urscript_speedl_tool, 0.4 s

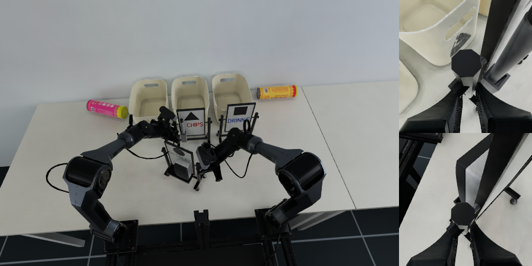R -18 802 346, -62 76 -21, -32 0 95, 15. L -135 804 537, 42 77 47, 75 -1 -66, 15. Camera 941, -2 84 55, 100 3 0

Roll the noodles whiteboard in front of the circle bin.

speedl(in_tool([-0.002, 0.000, 0.001, 0.01, 0.01, 0.01]), a=5) # right
rq_move(194) # right
speedl(in_tool([0.004, -0.002, 0.000, 0.01, -0.01, 0.01]), a=5) # left
rq_move(198) # left
